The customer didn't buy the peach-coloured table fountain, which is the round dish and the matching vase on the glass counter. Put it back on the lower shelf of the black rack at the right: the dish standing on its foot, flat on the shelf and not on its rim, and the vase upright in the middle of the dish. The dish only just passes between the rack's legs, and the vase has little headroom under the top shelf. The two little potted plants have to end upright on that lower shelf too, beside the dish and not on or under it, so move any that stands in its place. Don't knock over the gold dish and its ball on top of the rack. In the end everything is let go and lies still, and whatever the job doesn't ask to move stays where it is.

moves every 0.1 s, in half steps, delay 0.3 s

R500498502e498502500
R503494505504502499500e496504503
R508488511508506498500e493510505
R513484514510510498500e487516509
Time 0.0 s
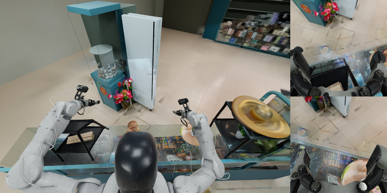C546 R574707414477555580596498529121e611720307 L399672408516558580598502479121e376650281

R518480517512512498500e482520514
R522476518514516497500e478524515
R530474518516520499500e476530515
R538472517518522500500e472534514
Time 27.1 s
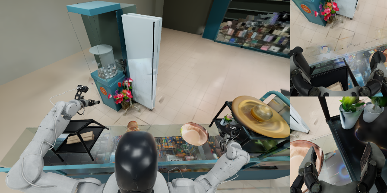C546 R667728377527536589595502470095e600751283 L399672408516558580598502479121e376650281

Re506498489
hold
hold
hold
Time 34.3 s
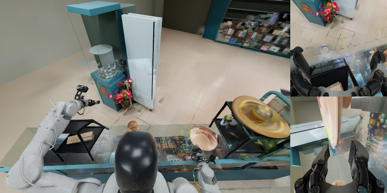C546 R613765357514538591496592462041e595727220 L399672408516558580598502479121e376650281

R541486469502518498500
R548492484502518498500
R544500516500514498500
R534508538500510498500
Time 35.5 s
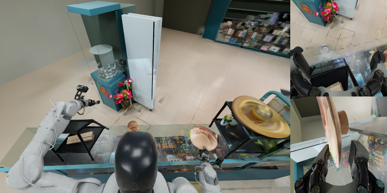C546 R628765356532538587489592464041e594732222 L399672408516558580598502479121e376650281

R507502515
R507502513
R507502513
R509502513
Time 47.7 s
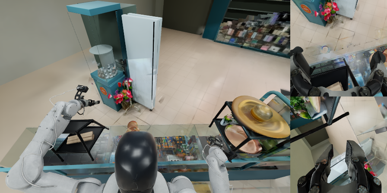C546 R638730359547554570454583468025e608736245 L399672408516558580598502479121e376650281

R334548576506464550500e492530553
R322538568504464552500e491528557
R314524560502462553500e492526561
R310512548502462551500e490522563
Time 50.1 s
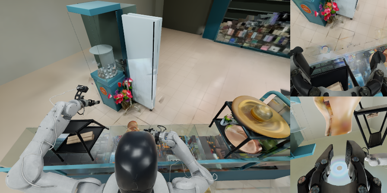C546 R495741380409524535461487409025e600746296 L399672408516558580598502479121e376650281

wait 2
R487502507500500500540
R476506511500500500540
R462508514500500500540
R455512517500500500540
R448510517500500502540
R449510518500500500536
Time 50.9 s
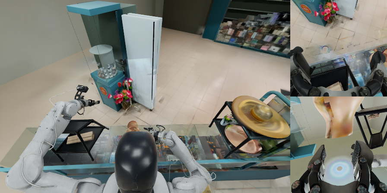C546 R492742382410524535461487409063e597747298 L399672408516558580598502479121e376650281

R449510518498498500520
R451510518500498500508
R455510517
R460508514
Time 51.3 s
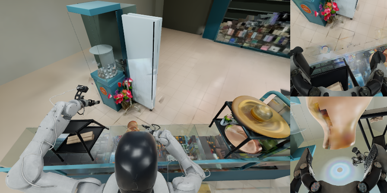C546 R483745386410524536461487409115e590750303 L399672408516558580598502479121e376650281

R468506513
R483502506
R487502505
R485504507
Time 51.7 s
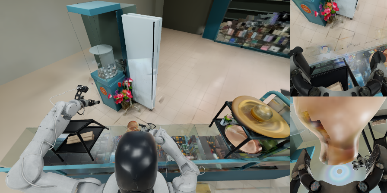C546 R474747389410524535461487409119e583752307 L399672408516558580598502479121e376650281

R483502506
R485502505
R485502505
R485502505
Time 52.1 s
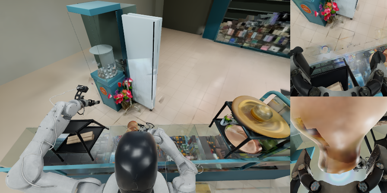C546 R471748390409524535461487409119e580752309 L399672408516558580598502479121e376650281

R486502503
R492500502
hold
hold
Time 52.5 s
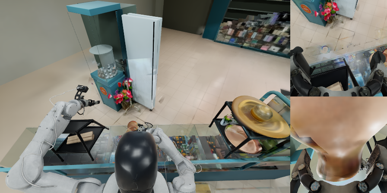C546 R468748392409524535461487409119e578752310 L399672408516558580598502479121e376650281

hold
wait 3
R500500500498500500460
R500500500498500500460
R500500500500500500460
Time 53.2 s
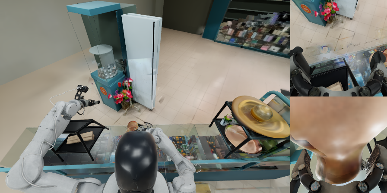C546 R468748392409524535461487409119e577752311 L399672408516558580598502479121e376650281

R500500500500500500460
R500500500500500500460
R500500500500500500460
R500474500
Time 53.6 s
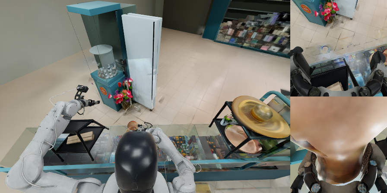C546 R468749392409524535461487409096e577752311 L399672408516558580598502479121e376650281

R500450500
R500428500
R500418502505500505490
R498446502
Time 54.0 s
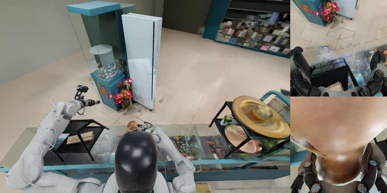C546 R468748392410526535461486409096e577752311 L399672408516558580598502479121e376650281

R498472500
R498488498
R498488498
R498488498
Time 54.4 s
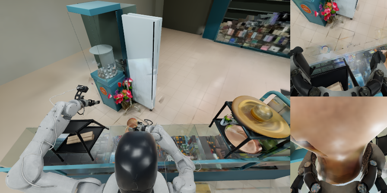C546 R468738392410525535461487409096e577750314 L399672408516558580598502479121e376650281

R498488498
R500490500
R500492502
R500494500
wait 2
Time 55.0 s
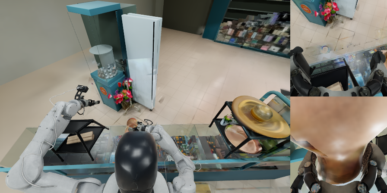C546 R468737392410524535461487409096e577750314 L399672408516558580598502479121e376650281

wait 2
R508498509500504498490e500500500
R531492531503512495490e502500498
R565484558508524490490e505502495
R602476583512538487490e510504490
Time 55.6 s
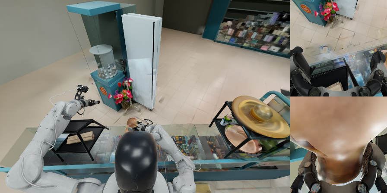C546 R468736392410524536461487409096e577750314 L399672408516558580598502479121e376650281

R642466598511550485490e514504487
R682454604511562484490e513504485
R724444600511572485490e515506483
R761436580510580488490e518506480
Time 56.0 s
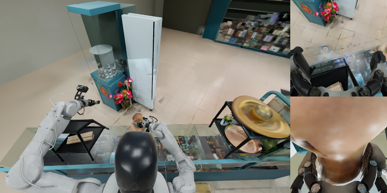C546 R484732406422527556441496419096e578750313 L399672408516558580598502479121e376650281

R794432551509586492490e518506480
R810430511508590498490e518506478
R818434469507592503490e520504478
R807440426505592507490e520504478
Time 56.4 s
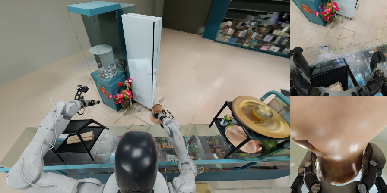C546 R534720425466528590408508462096e581751310 L399672408516558580598502479121e376650281

R784446392509588513490e518504478
R751456366511582514490e516504478
R712468356511574514490e516504478
R667476358511562514490e514502481
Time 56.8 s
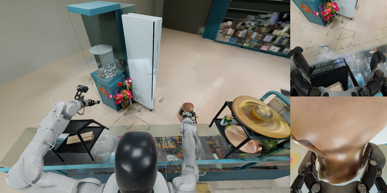C546 R599706416529524593404505529096e584752306 L399672408516558580598502479121e376650281

R626482375511550512490e511502485
R587488403508536509490e508500488
R547494442505522505490e507500493
R518498478502508502490e503500495
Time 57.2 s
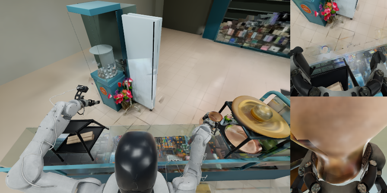C546 R641700388569523569431491572096e587753302 L399672408516558580598502479121e376650281

R501500496
hold
hold
hold
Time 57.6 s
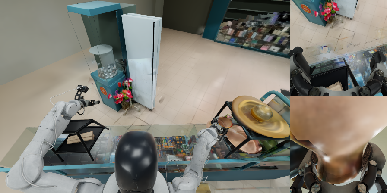C546 R650699377576523560442485580096e588753301 L399672408516558580598502479121e376650281

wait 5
R513500495498510500490
R526500489498518500490
R538496486498526502490
R545496483496532503490e481482547
R547494482496534503490e469482557
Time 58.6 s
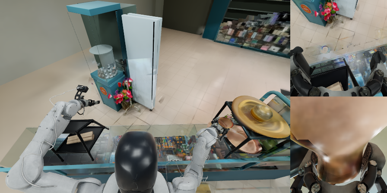C546 R652699376579524556446487583096e588752302 L399672408516558580598502479121e376650281

R544498485499532506490
R546498485501532504490
R547498482500532502490e473474550
R547500482500530502490e464472554
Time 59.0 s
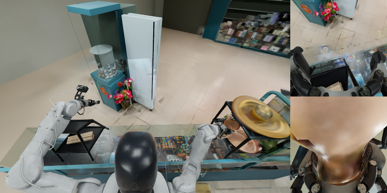C546 R661698371590526535467489594096e585749310 L399672408516558580598502479121e376650281

R546504485503526505490
R547504482503526504490
R549500478502528500490e483466538
R549502478502526500490e478462541
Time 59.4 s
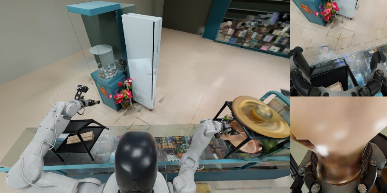C546 R671698366595527513490489599096e581743318 L399672408516558580598502479121e376650281

R546508485505524503490
R548510484502522500490
R547510482502520498490e504470518
R529508490502512498490e489478518
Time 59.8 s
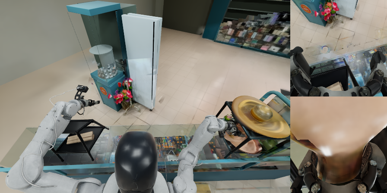C546 R681698361596527494510487599096e580737324 L399672408516558580598502479121e376650281

R520512498504506499490
R524514497504506497490
R527512493501506496490
R519508494e488488513
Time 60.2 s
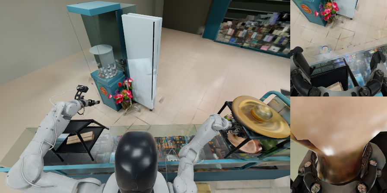C546 R689700358595525483521485597096e581732327 L399672408516558580598502479121e376650281

R513508495500504500490e479484518
R509512502
R511510502
R512508500
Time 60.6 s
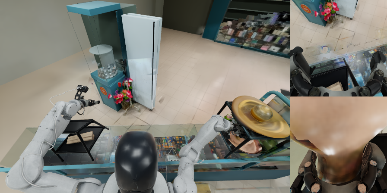C546 R693701357596522480523484596096e581731328 L399672408516558580598502479121e376650281

R512508498502502500490e487482515
R510508498e482478520
R503508505
R501502504
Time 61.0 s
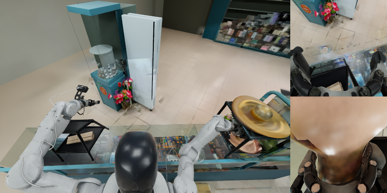C546 R696704356595523479525483595096e581729329 L399672408516558580598502479121e376650281

R499498504
hold
hold
hold
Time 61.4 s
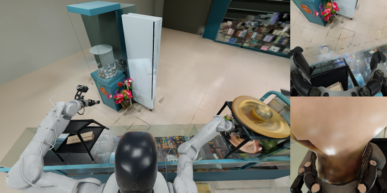C546 R697705356595524479525482595096e578727331 L399672408516558580598502479121e376650281

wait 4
R502502500498502502490
R504504501
R504506501499500504490
R504506501499498504490e488482513
R504504499e488484513
R500506500
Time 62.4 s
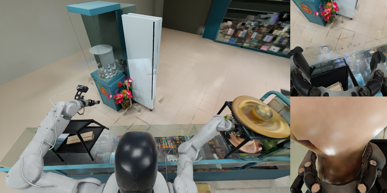C546 R697705357594525478526484595096e578726332 L399672408516558580598502479121e376650281

hold
hold
hold
R502502500500500502520
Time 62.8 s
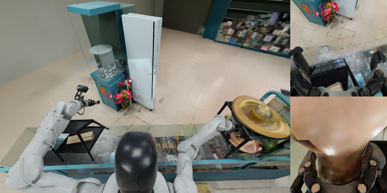C546 R698706357594526479526485595096e577724333 L399672408516558580598502479121e376650281

R502502500500500502520
R500502500500500500517
R499506504
R499506504
R498504502
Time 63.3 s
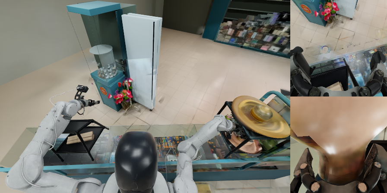C546 R698705356594526479526484595113e577724333 L399672408516558580598502479121e376650281

hold
hold
hold
R487496505
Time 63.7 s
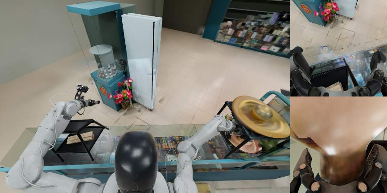C546 R698705357594526479526485595114e577724333 L399672408516558580598502479121e376650281

R475490509
R460486514
R450482516e455492517
R445484519e447492519
R444490517502496502500
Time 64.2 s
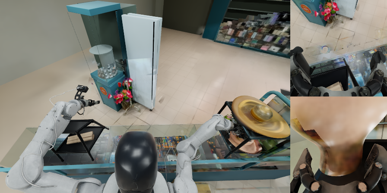C546 R694705358594526479526485595114e574724334 L399672408516558580598502479121e376650281

R445494513
R445494513502496500500
R448496515
R455496511e456496505
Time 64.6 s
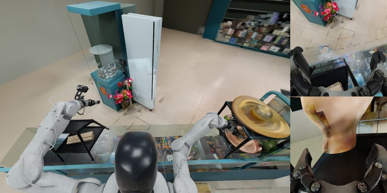C546 R683702361594526480525485596114e565724337 L399672408516558580598502479121e376650281

R465496509500498500500e460492506
R482500504
R486498501
R484498501
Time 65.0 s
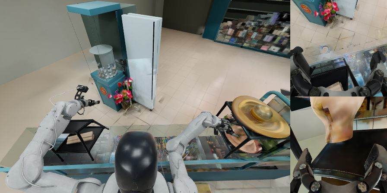C546 R673701364595526482523485596114e557725337 L399672408516558580598502479121e376650281

R483500506500498502500
R486498503
R486496503
R486496503e476490503
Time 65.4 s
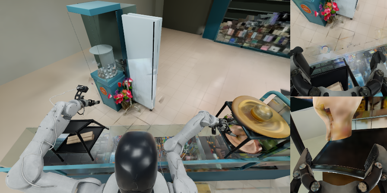C546 R669701365595527482522485596114e553724337 L399672408516558580598502479121e376650281

R486496503e474490503
R492500502
hold
hold
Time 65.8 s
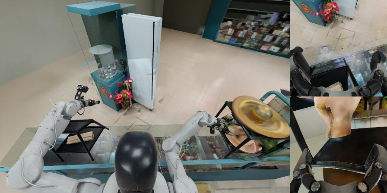C546 R666700366595526483522485596114e550723338 L399672408516558580598502479121e376650281

hold
hold
hold
hold
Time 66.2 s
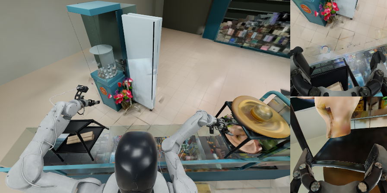C546 R666700366595527483522485596114e548723338 L399672408516558580598502479121e376650281

hold
hold
hold
hold
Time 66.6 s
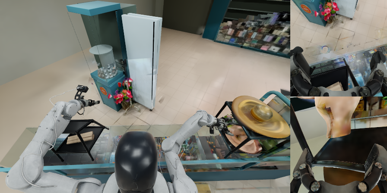C546 R666700366595527483522484596114e548723338 L399672408516558580598502479121e376650281

hold
hold
hold
hold
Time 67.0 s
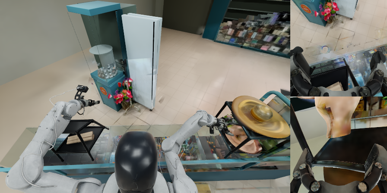C546 R666700366595527483522484596114e548723338 L399672408516558580598502479121e376650281

hold
hold
hold
hold
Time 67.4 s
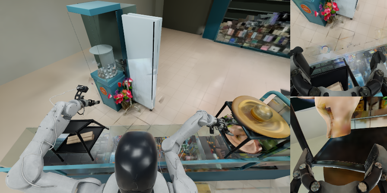C546 R666700366595527483522484596114e548723338 L399672408516558580598502479121e376650281

done
